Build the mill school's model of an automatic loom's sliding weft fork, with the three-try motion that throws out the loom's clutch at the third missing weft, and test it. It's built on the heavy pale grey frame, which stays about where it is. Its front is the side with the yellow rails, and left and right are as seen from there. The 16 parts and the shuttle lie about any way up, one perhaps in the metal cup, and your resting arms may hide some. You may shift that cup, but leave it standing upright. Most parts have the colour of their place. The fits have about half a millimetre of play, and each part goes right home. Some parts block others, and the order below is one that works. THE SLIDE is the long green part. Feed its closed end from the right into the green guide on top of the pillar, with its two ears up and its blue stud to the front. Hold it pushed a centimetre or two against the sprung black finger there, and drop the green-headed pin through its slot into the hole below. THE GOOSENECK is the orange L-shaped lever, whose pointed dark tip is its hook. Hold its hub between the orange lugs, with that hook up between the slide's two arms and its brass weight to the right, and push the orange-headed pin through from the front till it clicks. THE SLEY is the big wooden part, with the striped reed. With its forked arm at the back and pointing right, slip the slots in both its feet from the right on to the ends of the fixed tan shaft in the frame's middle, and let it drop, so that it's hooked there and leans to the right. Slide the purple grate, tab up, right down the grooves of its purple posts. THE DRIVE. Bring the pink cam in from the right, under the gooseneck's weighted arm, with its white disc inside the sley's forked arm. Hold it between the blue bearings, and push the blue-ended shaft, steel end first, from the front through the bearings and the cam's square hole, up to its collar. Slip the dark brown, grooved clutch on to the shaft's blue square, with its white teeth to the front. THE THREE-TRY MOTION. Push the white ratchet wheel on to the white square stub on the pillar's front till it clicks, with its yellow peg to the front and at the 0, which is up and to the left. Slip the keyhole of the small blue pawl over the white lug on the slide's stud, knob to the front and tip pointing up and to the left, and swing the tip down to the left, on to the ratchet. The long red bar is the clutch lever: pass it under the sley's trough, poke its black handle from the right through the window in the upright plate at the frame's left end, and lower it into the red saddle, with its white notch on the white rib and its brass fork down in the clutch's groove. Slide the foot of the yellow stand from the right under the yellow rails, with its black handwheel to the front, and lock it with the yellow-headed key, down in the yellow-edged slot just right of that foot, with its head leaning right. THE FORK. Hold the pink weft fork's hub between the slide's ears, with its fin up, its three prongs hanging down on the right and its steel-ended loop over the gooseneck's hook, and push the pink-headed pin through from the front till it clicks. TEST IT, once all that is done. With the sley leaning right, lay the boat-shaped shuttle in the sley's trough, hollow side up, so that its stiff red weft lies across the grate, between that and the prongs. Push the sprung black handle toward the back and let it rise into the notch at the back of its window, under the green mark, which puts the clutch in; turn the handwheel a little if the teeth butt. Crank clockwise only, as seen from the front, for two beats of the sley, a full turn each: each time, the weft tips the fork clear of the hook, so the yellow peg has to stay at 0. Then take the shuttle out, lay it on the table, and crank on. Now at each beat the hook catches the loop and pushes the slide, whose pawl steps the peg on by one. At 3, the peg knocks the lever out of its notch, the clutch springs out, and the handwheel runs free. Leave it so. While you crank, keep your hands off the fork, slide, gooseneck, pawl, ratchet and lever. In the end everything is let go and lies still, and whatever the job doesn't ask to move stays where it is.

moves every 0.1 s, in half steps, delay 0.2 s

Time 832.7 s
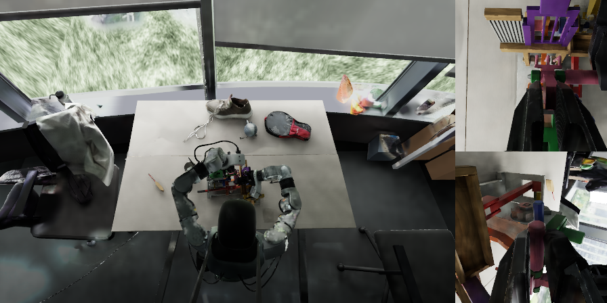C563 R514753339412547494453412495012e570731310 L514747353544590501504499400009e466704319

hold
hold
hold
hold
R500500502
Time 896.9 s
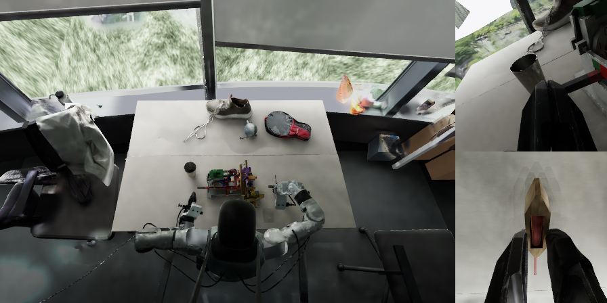C563 R568784340499597526400497504015e587721295 L469758329514508599587546484000e432725275

R502510502
R502508502
R502508502
R500506500
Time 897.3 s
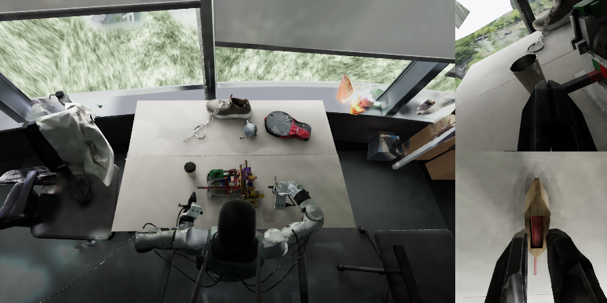C563 R568786340499597526400498505015e587722296 L469758329514508599587546484000e432725275

R500506500
R500506500
R500506500
hold
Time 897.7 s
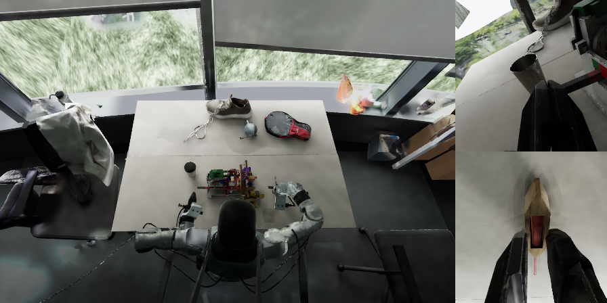C563 R568787340500597526400498505015e587723296 L469758329514508599587546484000e432725275

R500500500
hold
hold
hold
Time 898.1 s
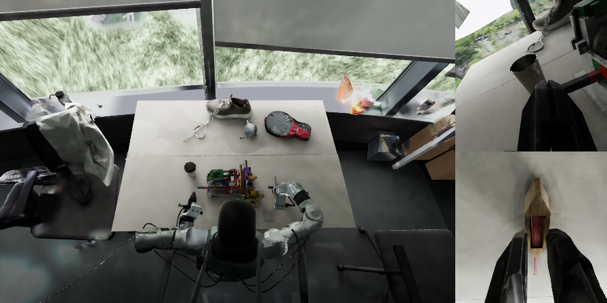C563 R568787340499596527400498505015e587723296 L469758329514508599587546484000e432725275

R500500500500500500524
R500500500500500500524
R500500500500500500518
hold
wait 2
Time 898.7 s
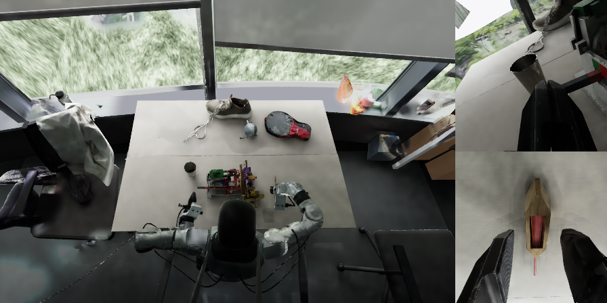C563 R568787340499596527400498505037e587723296 L469758329514508599587546484000e432725275

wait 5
R500488498
R499476494
R497456488
R495440486502498504500
R471440472501496516495
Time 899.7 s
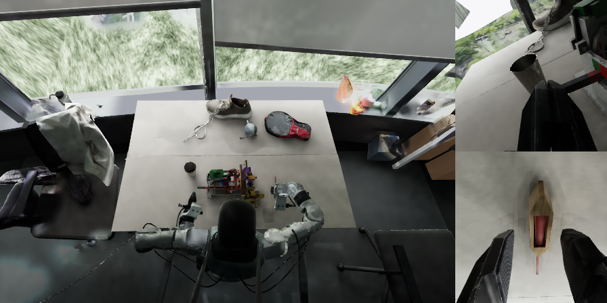C563 R569785339501597526400499506037e588721294 L469758329514508599587546484000e432725275

R450448460501494528495
R446460463503492530500
R442468459503492532500
R436470456503492536500
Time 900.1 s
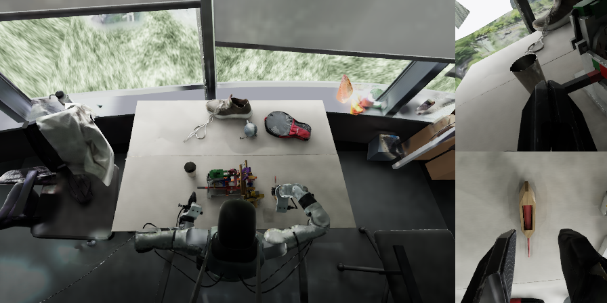C563 R564776333490596526401488504034e590716289 L469758329514508599587546484000e432725275

R447474465503494530500
R447474467503494530500
R449476467503494528500
R451478464501494528500
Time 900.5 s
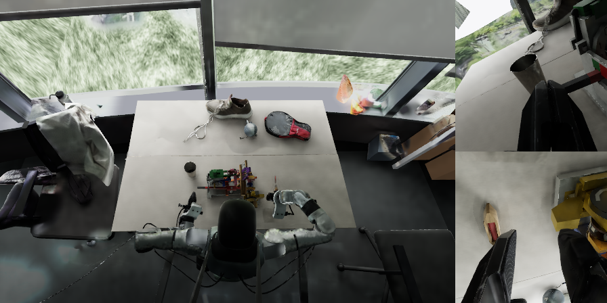C563 R556771326472592527404471500034e592712283 L469758329514508599587546484000e432725275

R464484477502494520500
R470490483501496516500
R472494484501498512500
R474496484501498512500
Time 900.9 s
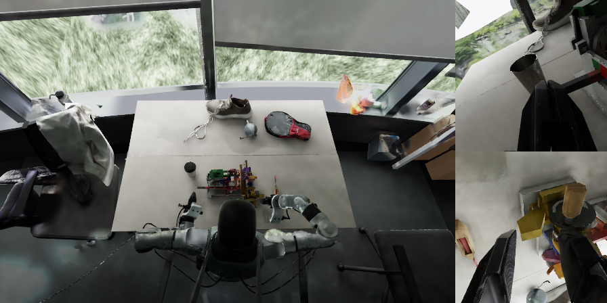C563 R549768322459587526409459497034e592710279 L469758329514508599587546484000e432725275

R479498486499498510500
R483498490499498508500
R485500489501498508500
R483500488499498508500
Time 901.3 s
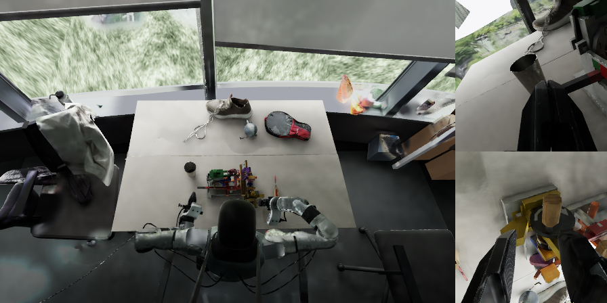C563 R545768320454585526412453495034e592710279 L469758329514508599587546484000e432725275

R485500489501498508500
R487500491
R493502493
R499502494
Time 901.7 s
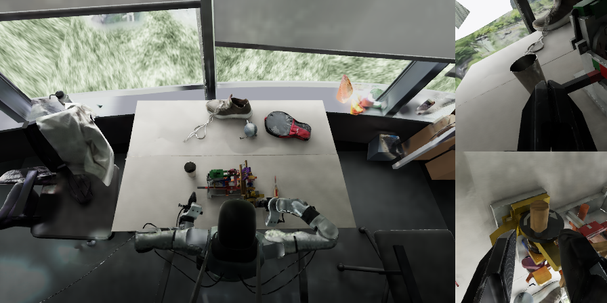C563 R542768318449582526414449494034e592710278 L469758329514508599587546484000e432725275

R502504496
R501502494
R502502496
R500502496
R500502496
R500502496
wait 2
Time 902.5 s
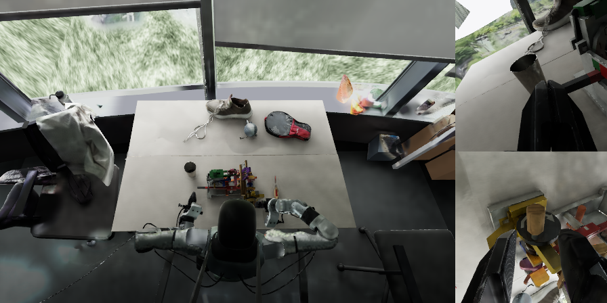C563 R542768318449582526414449494034e593710278 L469758329514508599587546484000e432725275

hold
R494514503
R490524505498502498500
R489526507
R493520509
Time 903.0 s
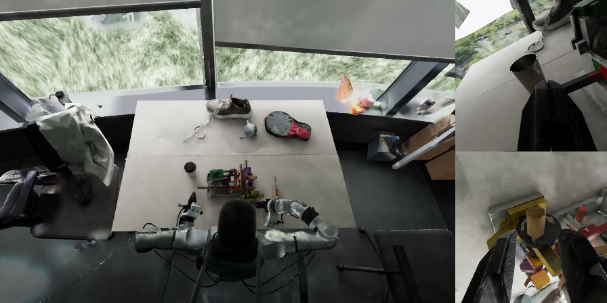C563 R541770317449582525414449495034e593711279 L469758329514508599587546484000e432725275

R495518509
R493516509
R493516507
R495512507
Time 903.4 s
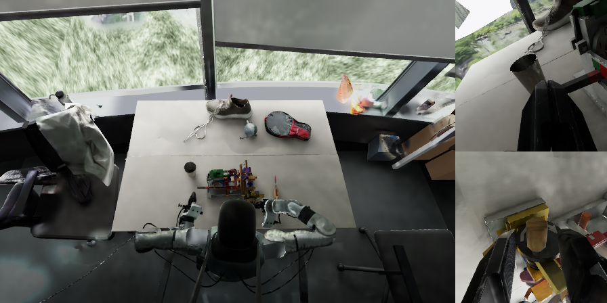C563 R539773319450583525414449495034e592715282 L469758329514508599587546484000e432725275

R497512506
R495512507
R494510505
R498504504
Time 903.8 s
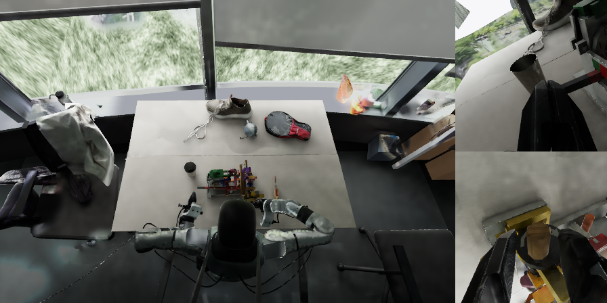C563 R538775319450583525414449496034e592717283 L469758329514508599587546484000e432725275

R500502502502498500467
R500502502500498500467
R500500502500498500482
R500500502500500500485
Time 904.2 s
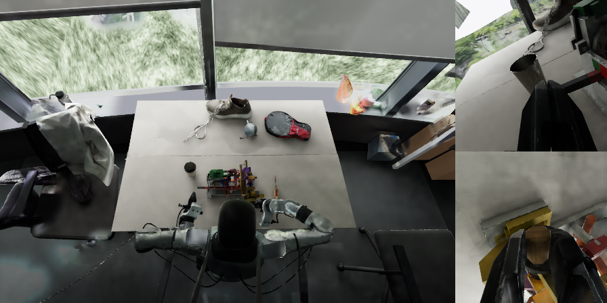C563 R538775319449583525414449495017e592718283 L469758329514508599587546484000e432725275

R498500500502500500485
R498500500502500500485
hold
hold
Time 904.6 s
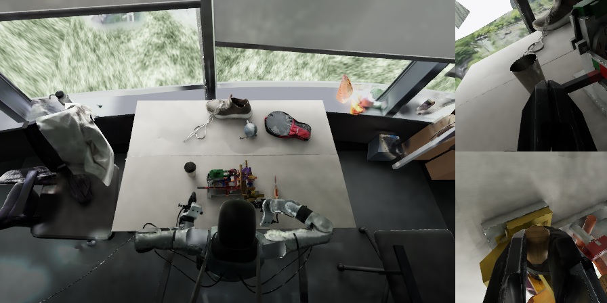C563 R538776319450583525414449495017e592718283 L469758329514508599587546484000e432725275

hold
hold
R508508499
R516518499500498502490
R514526499
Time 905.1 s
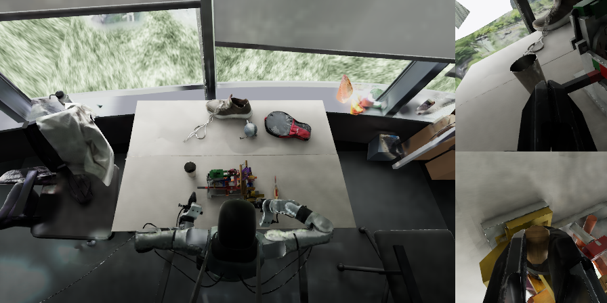C563 R538776319450583526414449495017e592718283 L469758329514508599587546484000e432725275

R510530499
R502530498
R498530498
R490526497
